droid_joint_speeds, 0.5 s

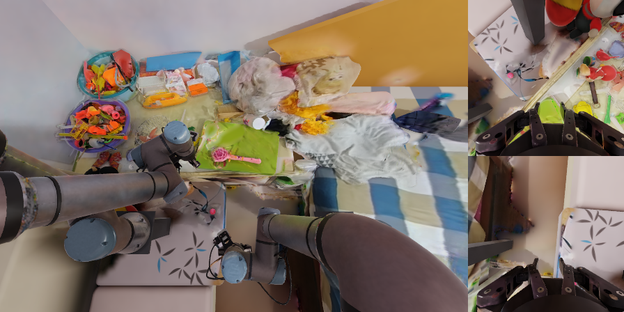R joints 172 -57 136 -168 -91 79, -75 -3 549, 2 -2 -100, -7 100 -2, 51. L joints 35 -76 141 -149 -89 -9, 316 213 633, -2 7 -100, 71 70 4, 48. Camera 73 2 1429, 32 0 -95, 0 -100 0

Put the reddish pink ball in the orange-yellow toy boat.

[0.28, -0.09, 0.18, -0.11, 0.02, 0.28, 0.42, -0.86, 0.40, 0.23, -0.71, -0.04, -0.19, 0.40]
